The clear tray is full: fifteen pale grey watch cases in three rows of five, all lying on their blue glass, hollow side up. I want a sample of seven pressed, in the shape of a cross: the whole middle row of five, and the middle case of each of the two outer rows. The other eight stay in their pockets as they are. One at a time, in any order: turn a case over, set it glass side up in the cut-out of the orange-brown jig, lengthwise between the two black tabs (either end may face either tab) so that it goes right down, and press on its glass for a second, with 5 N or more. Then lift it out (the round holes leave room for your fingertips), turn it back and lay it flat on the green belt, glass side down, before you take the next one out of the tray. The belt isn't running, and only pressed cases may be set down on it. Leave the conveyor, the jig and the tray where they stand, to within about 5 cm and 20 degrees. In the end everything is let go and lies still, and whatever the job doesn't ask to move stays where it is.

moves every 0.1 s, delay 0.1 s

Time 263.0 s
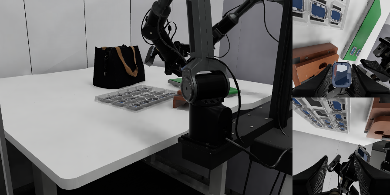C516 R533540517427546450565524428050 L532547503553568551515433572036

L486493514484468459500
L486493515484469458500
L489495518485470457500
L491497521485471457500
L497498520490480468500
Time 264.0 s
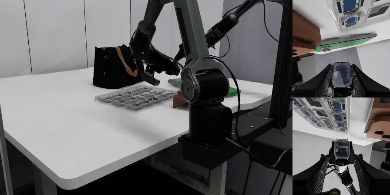C516 R533540517427546450565524428050 L527548513559545567436476573036

L501495502
L501495502
L502495501
L502496500
L502497500
L502498500
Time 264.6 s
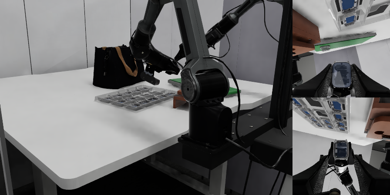C516 R533540517427546450565524428050 L527548514559544567436476573036

hold
hold
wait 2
R495502496
R489504493498500500500
R486506491
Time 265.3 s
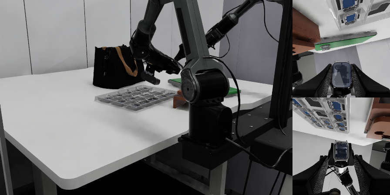C516 R533541516428547449565522428050 L527547514560544567436476573036

R484504491
R486502494
R489500496
R493498498
R495497499
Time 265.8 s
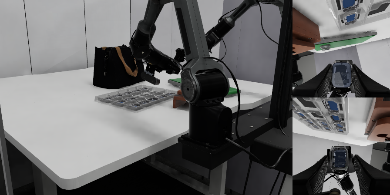C516 R529544514428546449565521427050 L527547514560544567436476573036

R495496500
R496496500
R496496500
R496495500
R497496500501500502481
R498497500501500501481
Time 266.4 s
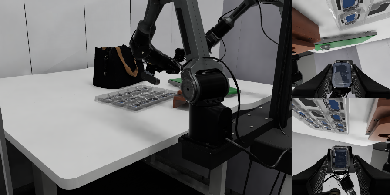C516 R528544514427546449565522427042 L527547514560544567436476573036

R499498500501500501490
R499499500500500500495
R499499500500500500495
R499499500500500500495
R499499500500500500505
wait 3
L500500500499500500514
L500500500499500500509
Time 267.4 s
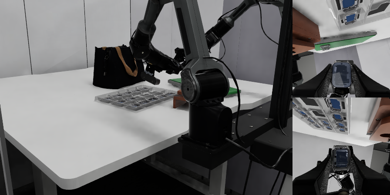C516 R528543514427546449565523427037 L527547514560544567436476573040

hold
R502501500
R502502500
R502502500
R502501500
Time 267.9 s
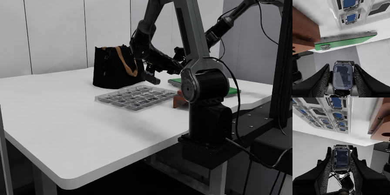C516 R527543514427546449565523428037 L528547514560544567436477573045

R505500502 L497498497
R508498504 L494496494
R518495512506497498500 L488492487503504505500
R527493519512494497500 L483489481506507509500
R534498523523488493500 L482493483513516520500
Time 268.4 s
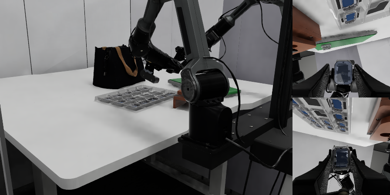C516 R531542517428549451566526429037 L525545511560545566439473575045

R535504525532484491500 L485497487519523529500
R533508526538481488500 L486501493522528535500
R531510528541481488500 L487504496524530537500
R528512530543482487500 L485506497524531537500
R526513530543482488500 L484510498523532537500
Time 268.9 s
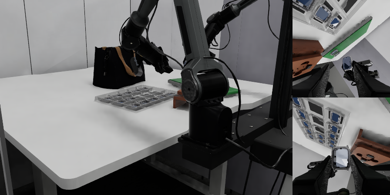C516 R545545525450579465586538465037 L520543509562553558489433573045

R523513529543481488500 L481513498522532536500
R522512530543481488500 L479514498522532536500
R521513530542479488500 L476514498521532535500
R522515529541478488500 L475515498521533535500
R522519528539476488500 L472515498520534535500
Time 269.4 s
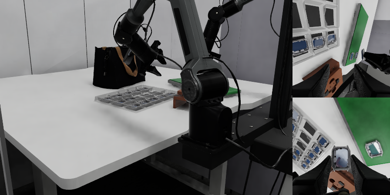C516 R555551535473596503596527510037 L512547509557565550552424539045

R520520527538475489500 L471516498519534535500
R516523525532476490500 L468518497518535535500
R513526521527477492500 L466519497518536535500
R506529514517485496500 L462521497516536535500
R501531507509491498500 L459522497515536535500
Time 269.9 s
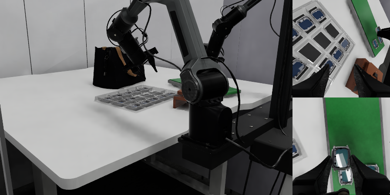C516 R564561544481592536589501545037 L501552509547577543588455484045

R498526502504496500500 L455526496514536534500
R497521499501497501500 L452529496513536534500
R498513499 L459534496510529527500
R498507499 L467537497507521520500
R499504500 L480533498503511511500
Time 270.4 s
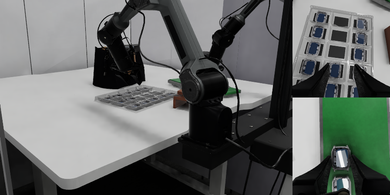C516 R563568544480591537588500547037 L486562508535585539579496439045

R500503500 L488528499502505505500
R500503500 L493518499
R500502500 L495511498
L497507498
L497506498
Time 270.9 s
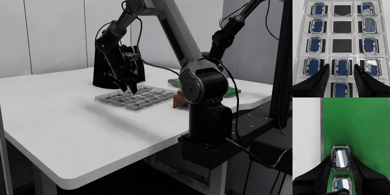C516 R563569544479591537588500548037 L484568508532586539575501434045

L497506498
L497506498
L498506499
L499504499
L500502500
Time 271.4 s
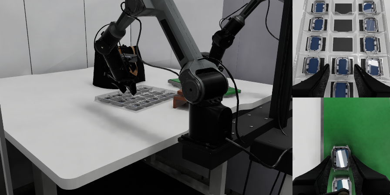C516 R563569544479591537587500548037 L483569508532586539576501435045

hold
hold
hold
R501500500500500500514 L501505500
R501499500500500500508 L503510499
R500492500 L503514499
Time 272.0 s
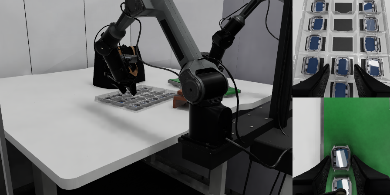C516 R563569544480591537587500548047 L483571508532586539577501436045

R500484500 L503516499
R500477500 L502514500
R499472501 L501512501
R499474502 L500507502
R499478502 L500504502
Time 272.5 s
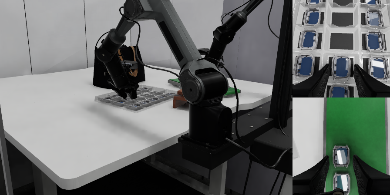C516 R563563544479591537587500549045 L483576507532586539577501436045

R499486501 L500502501
R499490501 L501501501
R499493501
R499493501
R498494501
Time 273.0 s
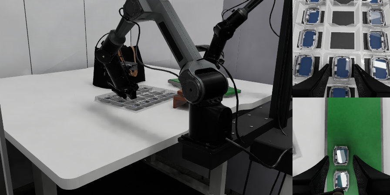C516 R563561544479591537587500549045 L483577507532586540577501436045

R498494501
R499495500
R499496500
hold
hold
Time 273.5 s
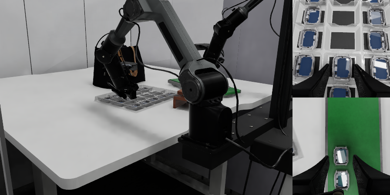C516 R563559544479591537587500548045 L483577508532586540577501436045

hold
hold
R495499498497503501505 L500499500499501500486
R490498497494506502505 L500499500499501500486
R477495493485512506500 L500495500499500500492
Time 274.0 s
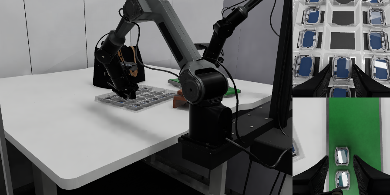C516 R561558544478591536588503547049 L483577508533586539576500436037

R468495490477518508500 L500490500499500500494
R462493488469521510500 L501479500499497499494
R461493488465521511500 L501468501500495497494
R461492488462519513500 L503462503498482488504
R460492488461517514500 L505462505496470479500
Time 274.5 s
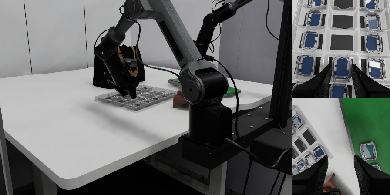C516 R544553539467595502594532511049 L485569508535585540582493443037

R459491488461515516500 L507466505494462472500
R458490488461513517500 L508470506493459468500
R458489488461511518500 L508474505492459466500
R457488489460510519500 L509476505491459464500
R456488488461510521500 L509478506490461463500
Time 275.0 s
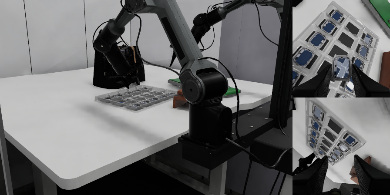C516 R528549535445577467583550476049 L488561510543575550589456490037

R454488488462511522500 L509478506490462462500
R452490487466510521500 L509479507490463462500
R451492487470510519500 L509479507489464461500
R463497489480507512500 L509479507488465460500
R475502490489504507500 L508480507488466459500
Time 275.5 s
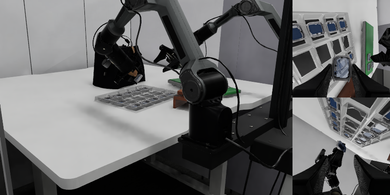C516 R509546531422540451563552442049 L492555513549562561548422540037

R487503493496501503500 L509481508488468458500
R495503497 L509481509488469458500
R498503500 L510482510487471457500
R499503501 L511482511487472456500
R499503501 L513485515487473456500
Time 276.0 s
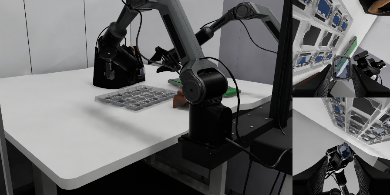C516 R506546529421536451561552440049 L496550516550547572479426563037

R499503501 L518486519487475456500
R500503501 L517491519491483469500
R500502501 L513497518494490482500
L507500511498495493500
L502501506499497497500
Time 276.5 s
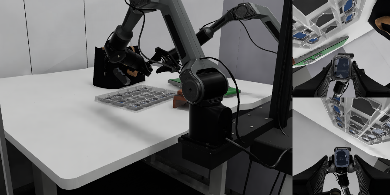C516 R506546529421536451561552440049 L502547522550538578440450562037

L500500503
L500500502
hold
hold
hold
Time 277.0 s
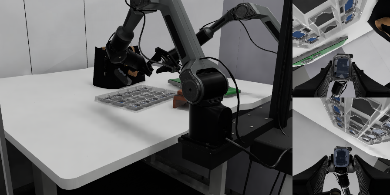C516 R506546529421536451561551440049 L501547523549537579439450561037

hold
hold
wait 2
R495502497
R489504494499501499500
R486506491
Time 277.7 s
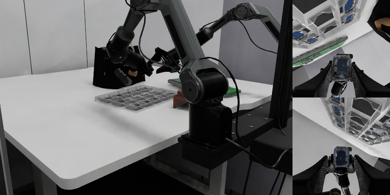C516 R505547529421536451561552440049 L502547523549537579439450561037

R484507489
R487505492
R490504495
R494502498
R497501499
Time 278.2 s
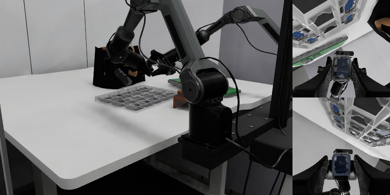C516 R501549526421536450561551439049 L502547523549537579439450561037

R498500499
R498500499
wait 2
R499500499500500499482
R499500500500500500482
R500500500500500500490
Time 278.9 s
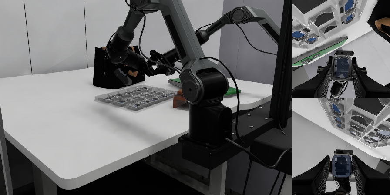C516 R500549525421536451561550439036 L501547523548537579439450561037

R500499501501500500495
R500499501501500500495
R500500500500500500495
R500500500500500500505
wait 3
L500500500500500500514
L500500500500500500509
L500500500500500500505
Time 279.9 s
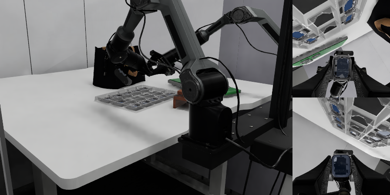C516 R500549526421536451561550439036 L501547523548537579439450561047

hold
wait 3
R504498502 L498498496
R507497504 L496497493
R518490503508494503500 L492493484500501502500
R529483500516489505500 L488487477501502505500
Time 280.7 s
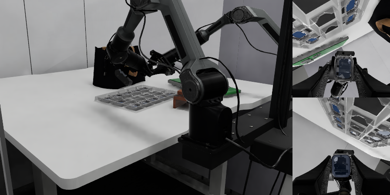C516 R501549525421537451561551440036 L502547522549538579439451562046

R535478494528481510500 L494486472503508519500
R537478486536475513500 L502488472505514531500
R535483479540470514500 L511492477506519541500
R534488476541468514500 L515496483507521544500
R532492472540466513500 L518499487507523545500
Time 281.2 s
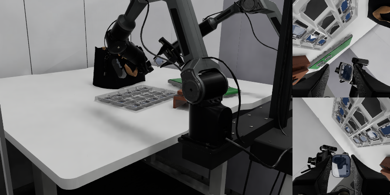C516 R513539522430549448562578490036 L503543512547550573472431566046

R532494471540464513500 L518499488508524545500
R531497471539463513500 L517499488508525544500
R531499472538462513500 L515498487509526544500
R530502472536462512500 L510497488508522537500
R530504473536461512500 L506496490507518530500
